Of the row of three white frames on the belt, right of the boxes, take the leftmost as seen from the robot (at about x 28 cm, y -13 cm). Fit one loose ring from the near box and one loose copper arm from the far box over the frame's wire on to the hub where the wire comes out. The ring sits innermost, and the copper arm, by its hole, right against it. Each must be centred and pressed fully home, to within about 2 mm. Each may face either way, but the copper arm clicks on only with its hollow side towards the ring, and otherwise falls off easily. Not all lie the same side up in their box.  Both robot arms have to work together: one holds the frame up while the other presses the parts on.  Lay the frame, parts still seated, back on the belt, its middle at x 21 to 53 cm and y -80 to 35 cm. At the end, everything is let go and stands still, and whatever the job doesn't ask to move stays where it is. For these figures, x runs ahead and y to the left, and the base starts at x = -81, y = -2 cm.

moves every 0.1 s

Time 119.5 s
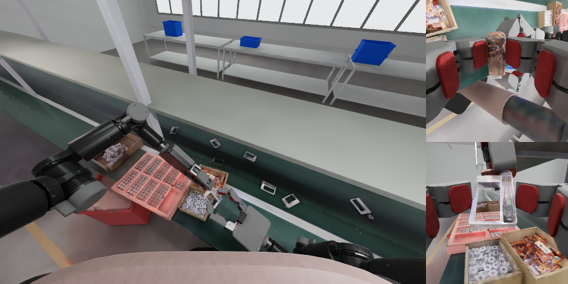C548 R499659316422484561561502579033e594619257 L496653324566570474554431451021e405574296 E500547

Le508489502
Le510492501
Re505500499 Le511492501
Re505500499 Le509492501
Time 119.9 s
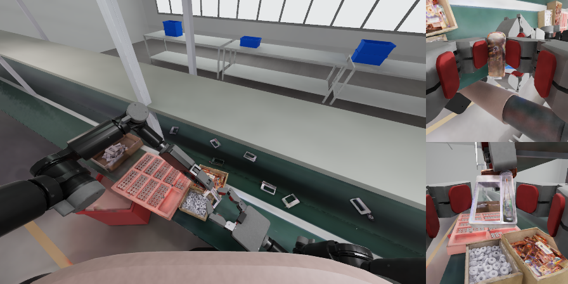C548 R499659316422484560561502579033e594619257 L495653324566571474554432451021e405574296 E500547

Le509493501
Le509493501
Re505500499 Le509493501
Re506500498 Le509494500
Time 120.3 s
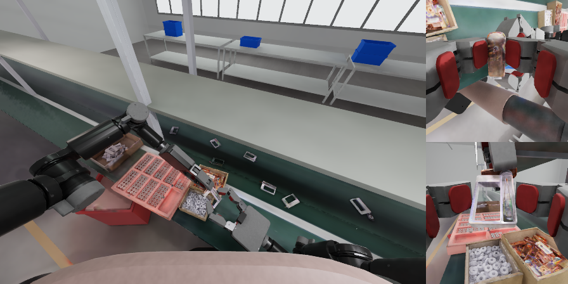C548 R499659316422484561561502579033e593618257 L495653324566571474554432451021e405573297 E500547

Le510494500
Le509494500
Re505500498 Le509494501
Re506500498 Le509494500
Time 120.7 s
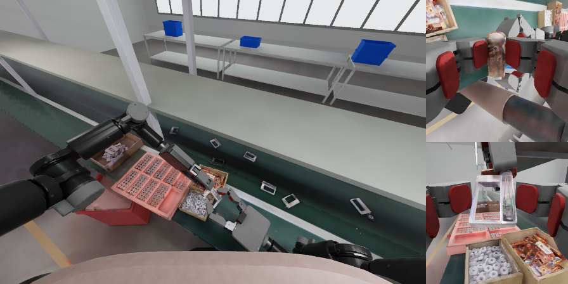C548 R499659316422484561561503579033e593618257 L495653325566571474554432451021e405573297 E500547

Le510494500
Le509494500
Re505500499 Le509494501
Re506500498 Le509494500
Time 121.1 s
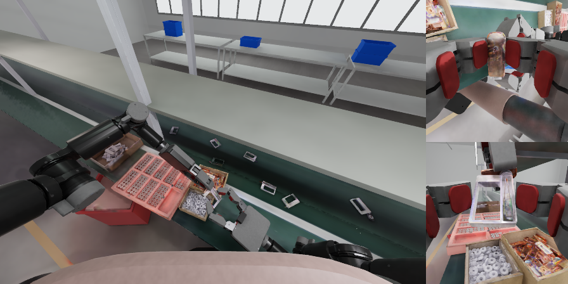C548 R499659316422484561561502579033e593619257 L495653325566571474554432451021e405573297 E500547

Le510494500
Le510494500
Re505500499 Le509494501
Re506500498 Le509494501
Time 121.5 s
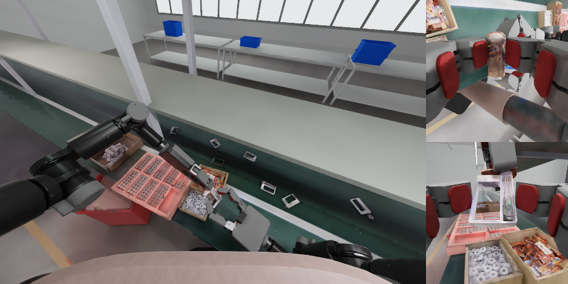C548 R499659317422484561561502579033e593618257 L495653325566571474554432451021e405573297 E500547

Le509494500
Le509494500
Re505500498 Le509494501
Re506500498 Le509494501
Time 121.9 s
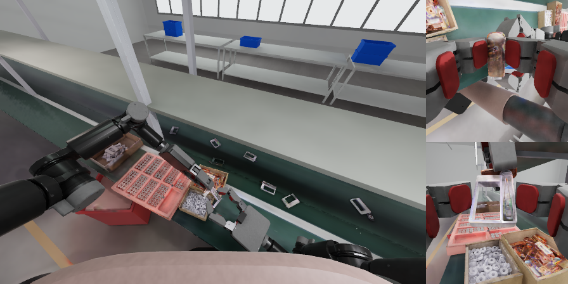C548 R499659317422484561561502579033e593618257 L495653325566571474554432451021e405573297 E500547

Le509494500
Le509494500
Re505500498 Le509494500
Re506500498 Le509494500
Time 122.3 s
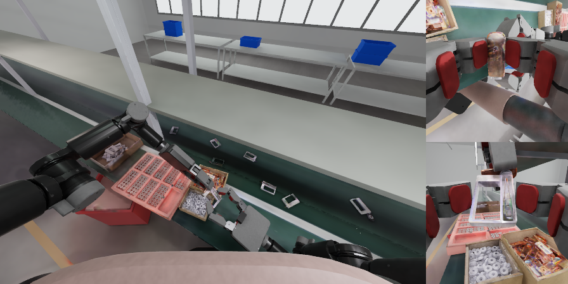C548 R499659317422484561561502579033e593618257 L495653325566571474554432451021e405573297 E500547

Le509494500
Le509494500
Re505500498 Le509494501
Re506500498 Le509494501
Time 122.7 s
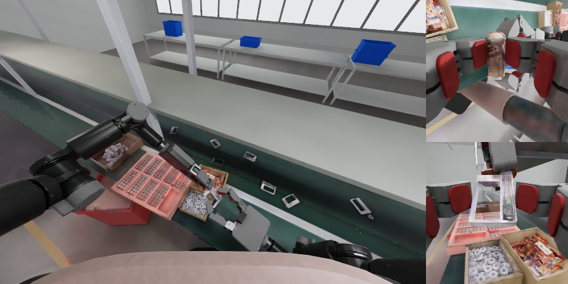C548 R499659317422484561561502579033e593618257 L495653325566571474554432451021e405573297 E500547

Le509494500
Le510494500
Re505500499 Le509494500
Re506500498 Le509494501
